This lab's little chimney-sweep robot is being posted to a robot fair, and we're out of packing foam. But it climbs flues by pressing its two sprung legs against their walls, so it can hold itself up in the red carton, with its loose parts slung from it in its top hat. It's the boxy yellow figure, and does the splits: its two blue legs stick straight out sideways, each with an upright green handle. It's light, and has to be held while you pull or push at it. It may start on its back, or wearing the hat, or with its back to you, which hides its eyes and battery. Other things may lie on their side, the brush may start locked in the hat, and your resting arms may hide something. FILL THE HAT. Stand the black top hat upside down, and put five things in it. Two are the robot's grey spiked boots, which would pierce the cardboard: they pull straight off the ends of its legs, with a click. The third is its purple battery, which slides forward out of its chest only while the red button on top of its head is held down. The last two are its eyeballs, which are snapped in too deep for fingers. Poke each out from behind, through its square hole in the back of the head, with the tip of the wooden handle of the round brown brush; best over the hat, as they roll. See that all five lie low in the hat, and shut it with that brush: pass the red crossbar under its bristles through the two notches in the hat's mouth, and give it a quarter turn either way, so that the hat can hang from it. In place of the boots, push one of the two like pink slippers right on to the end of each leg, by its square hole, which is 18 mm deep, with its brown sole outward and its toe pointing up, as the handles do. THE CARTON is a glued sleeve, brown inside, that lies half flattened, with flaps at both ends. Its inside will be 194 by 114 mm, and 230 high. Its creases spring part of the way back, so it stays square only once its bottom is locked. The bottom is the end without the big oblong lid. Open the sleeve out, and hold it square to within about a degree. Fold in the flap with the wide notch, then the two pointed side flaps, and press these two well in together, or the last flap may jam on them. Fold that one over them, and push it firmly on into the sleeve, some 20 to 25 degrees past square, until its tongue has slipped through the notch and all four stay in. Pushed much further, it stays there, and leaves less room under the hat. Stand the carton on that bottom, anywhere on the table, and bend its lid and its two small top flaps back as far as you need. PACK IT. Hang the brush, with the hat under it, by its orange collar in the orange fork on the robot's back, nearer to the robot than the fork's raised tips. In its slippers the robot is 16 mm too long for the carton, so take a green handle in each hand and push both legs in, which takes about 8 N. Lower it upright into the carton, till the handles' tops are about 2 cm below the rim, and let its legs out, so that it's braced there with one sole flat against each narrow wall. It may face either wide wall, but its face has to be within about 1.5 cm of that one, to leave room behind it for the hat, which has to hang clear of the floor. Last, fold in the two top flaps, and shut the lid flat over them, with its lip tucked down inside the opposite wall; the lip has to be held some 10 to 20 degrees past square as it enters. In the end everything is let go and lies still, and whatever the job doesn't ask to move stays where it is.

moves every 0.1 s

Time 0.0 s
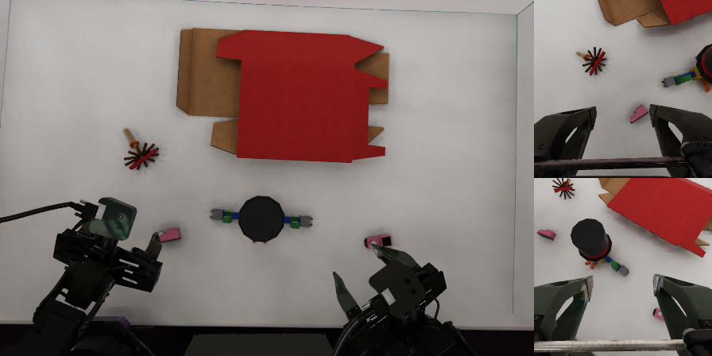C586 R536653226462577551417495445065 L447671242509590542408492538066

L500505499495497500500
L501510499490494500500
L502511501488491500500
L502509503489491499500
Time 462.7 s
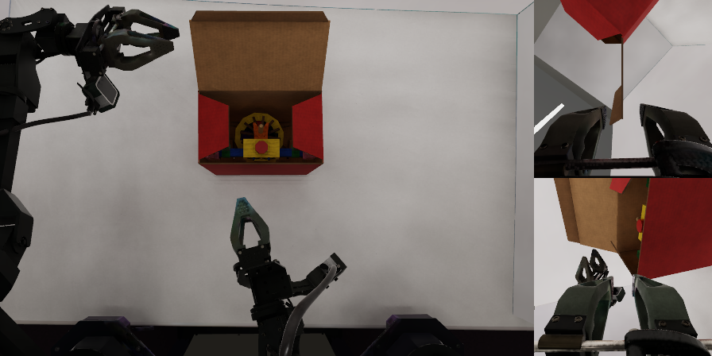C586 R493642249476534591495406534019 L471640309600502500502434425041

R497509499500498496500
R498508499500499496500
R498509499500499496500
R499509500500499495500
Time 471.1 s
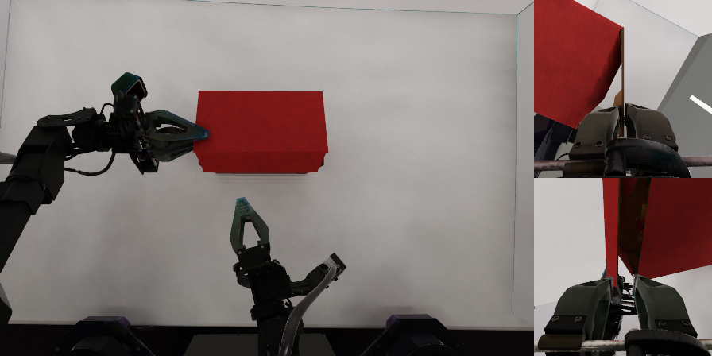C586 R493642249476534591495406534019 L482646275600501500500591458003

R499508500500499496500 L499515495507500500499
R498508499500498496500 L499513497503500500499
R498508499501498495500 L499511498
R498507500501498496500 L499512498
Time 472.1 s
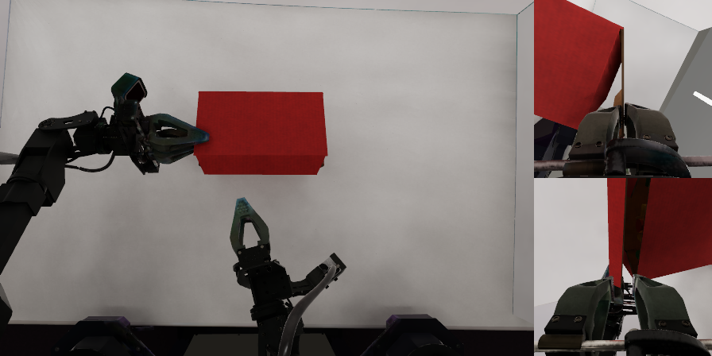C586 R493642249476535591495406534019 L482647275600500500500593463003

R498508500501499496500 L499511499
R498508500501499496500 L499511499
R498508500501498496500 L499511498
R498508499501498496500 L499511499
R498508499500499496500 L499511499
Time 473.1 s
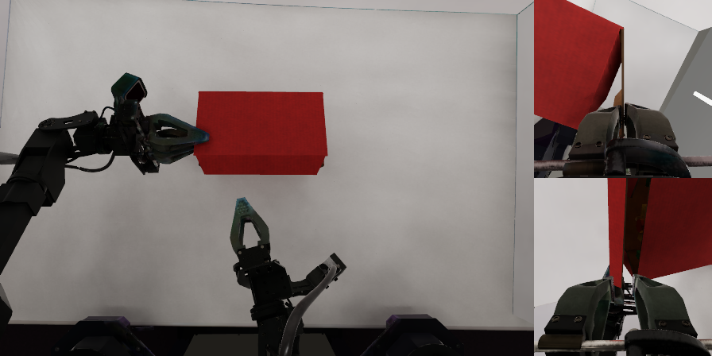C586 R493642249476534591495406534019 L482647275600500500500593463003

R498508499501498495500 L499511499
R498508499500498496500 L499511499
R498508500500499496500 L499511499
R498507500501499496500 L499511499
R498508500501499495500 L499511499
R498508500501499495500 L499512498
R498508499501498495500 L499511499
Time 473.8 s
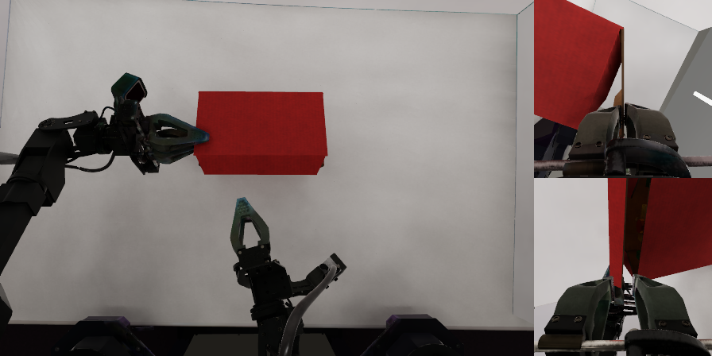C586 R493642249477534591495406534019 L482647275600500500500593463003

R498508499500498495500 L499511499
R497511507501498494500 L499513498
R497513513501498494500 L499515498
R499514517501498494500 L499516498
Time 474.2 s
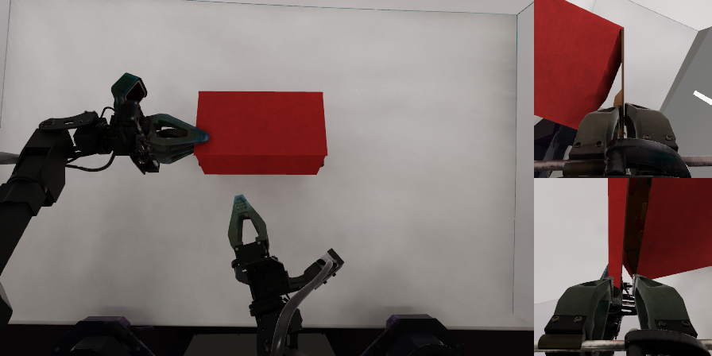C586 R492643251476535591492406534019 L482647275600500501500593463003

R500511513500499495500 L499515498
R499510510500499495500 L499515497
R497510509501499495500 L499515497
R498511510501499495500 L499515497
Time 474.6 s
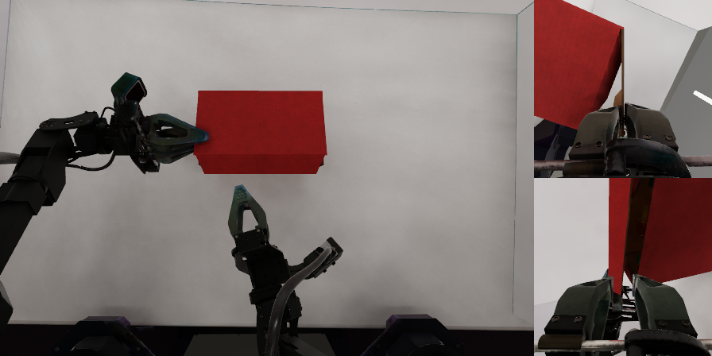C586 R492644254476535591491406534019 L482648275600500501500593464003

R499511510501499495500 L499516496
R499511510500499495500 L499516496
R499510510500499495500 L499516496
R499509509501499495500 L499516497
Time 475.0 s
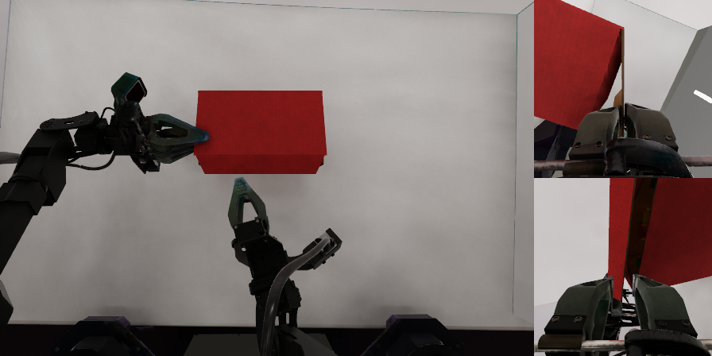C586 R492645257476535590490406534019 L482648275600500501500594465003

R499509506501498495500 L499516497
R499509504501499496500 L499516496
R499508502500499496500 L499516496497500501499
R500508502500499496500 L499516496497500501499
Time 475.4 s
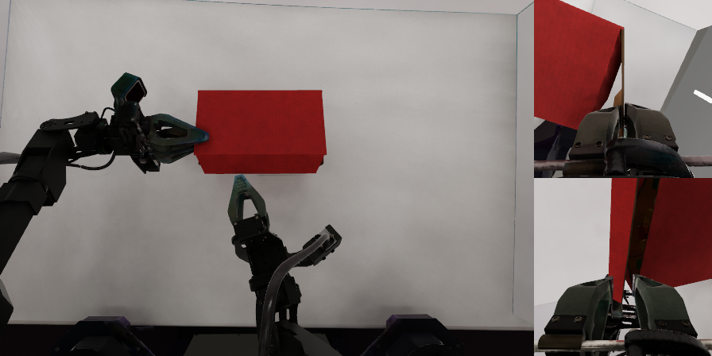C586 R492645258476535590490406534019 L482648275600500501501594465003

R499508502500499496500 L499515496
R500508502500499496500 L499515496497501501499
R500507502501500496500 L499515496497501501499
R500507502501499496500 L500513496497501501499
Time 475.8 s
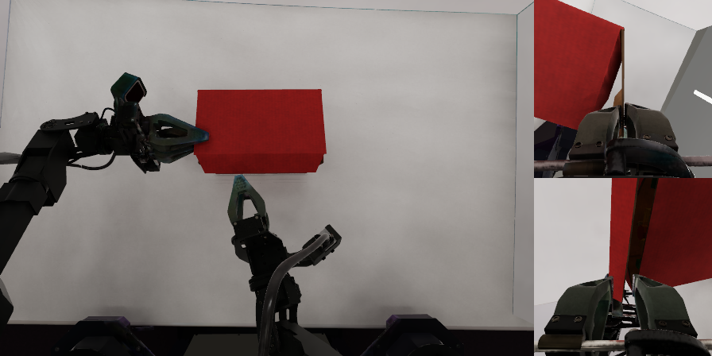C586 R492645258476535590490406534019 L482648275600500502501594466003

R500508502500499496500 L500513496497501501499
R500508502500499496500 L500513496497501501499
R500508502500499496500 L500513495497501501499
R500507502500500496500 L500513496497501501499
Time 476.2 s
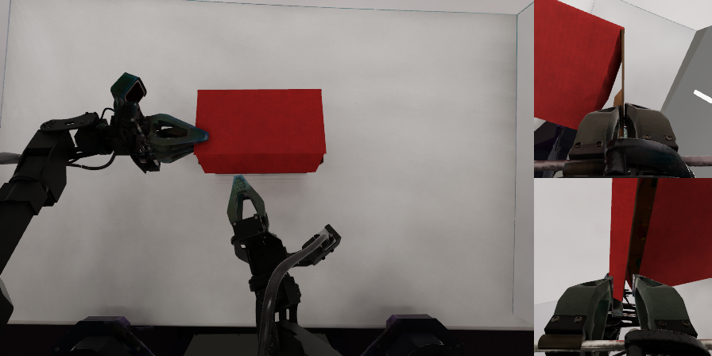C586 R492645257475535590490406534019 L482648275600500502501594466003

R500507502501500496500 L500513496496501501499
R500508502501500496500 L500513495496501501499
R500507502501499496500 L500513495497501501499
R500508502500499496500 L500513496497501501499
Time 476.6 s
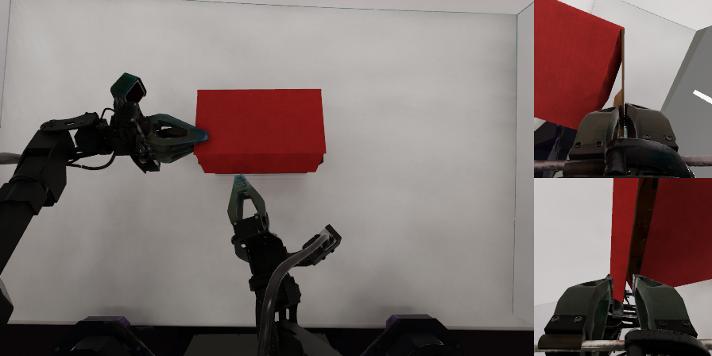C586 R492645258476535591490406533019 L482648275600500502501594466003

R499508501500499496500 L500514496496501501499
R500508502500499496500 L500512495496501501499
R500508502500499496500 L500513496496501501499
R500508502500500496500 L500513496497501501499
R501509502500500496500 L500513496497501501499
R500507502501500496500 L500513495497502501499
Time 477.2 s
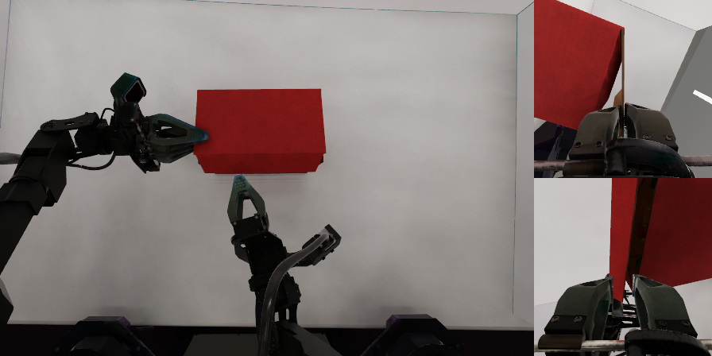C586 R492645258476535590490406534019 L482648276600500502501594466003

R500507502501499496500 L500513495496501501499
R500508502501499496500 L501513495496501501499
R500508502500499496500 L500513495497501501499
R500508502500499496500 L500513495496501501499
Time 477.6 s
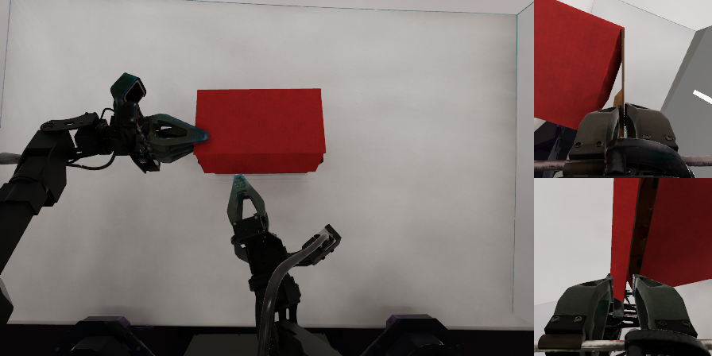C586 R492645258476535590490406533019 L482649276600500502501594466003

R501508502500500496500 L500513495496501501499
R501509501500500496500 L500513495496502501499
R501508502500500496500 L500512496497502501499
R500508502500499496500 L500512495497501501499
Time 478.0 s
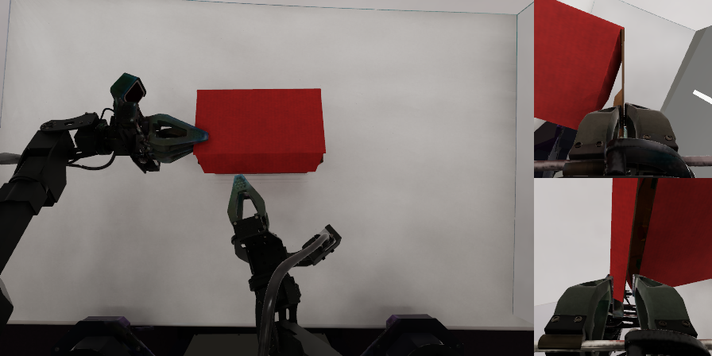C586 R492645258476535590490406534019 L482649276600500502501594466003

R500508502500499496500 L501513495496501501499
R501512507501499496500 L500512495496501501499
R502517512501498496500 L500513495497502501499
R503521515500499496500 L500513496497502501499
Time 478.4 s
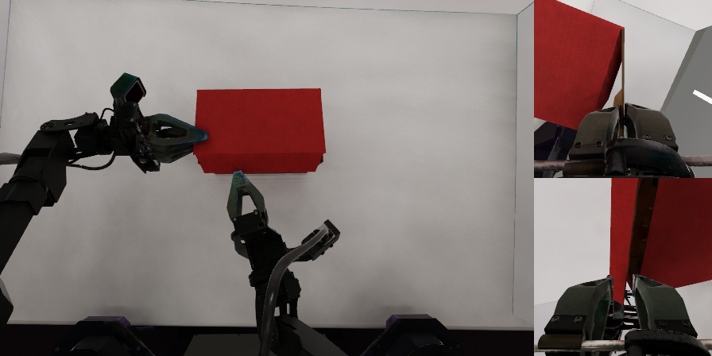C586 R492646260475534590490406533019 L482649276600499502501594466003

R503525514500499495500 L500512495497501501499
R502524511500499495500 L501513496496501501499
R502522509500499495500 L501512495496502501499
R502519506499499495500 L502512494497502501499
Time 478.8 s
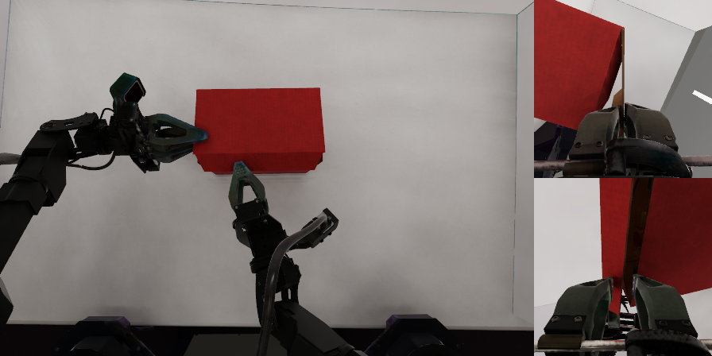C586 R492650263474533591490406532019 L481649276600499502501594466003

R503519507499499495500 L501512495496502501499
R504519509499500495500 L501512495496502501499
R504519509499500495500 L501512495496502501499
R503517510499500496500 L501512495496502501499
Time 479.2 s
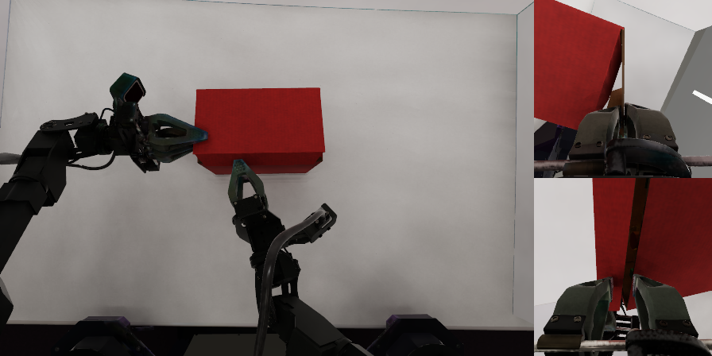C586 R491651264474534590489406532020 L481649276600499502501594466003

R504517511499500496500 L502512494496502501499
R505515510499501496500 L501512495496502501499
R505513508499501496500 L501512495496502501499
R506511507499501496500 L501512495496502501499
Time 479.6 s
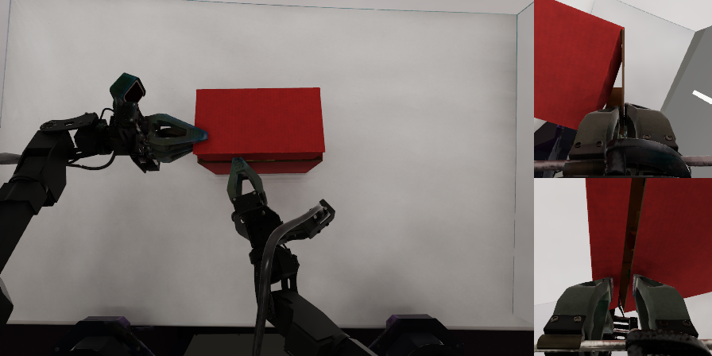C586 R491653265473534590489406532020 L481649276600499503501594466003

R506511507499501496500 L501512495496502501499
R506512507499502496500 L501511495496502501499
R507511507499501496500 L501511495496502501499
R506511506499501496500 L501512494496502501499
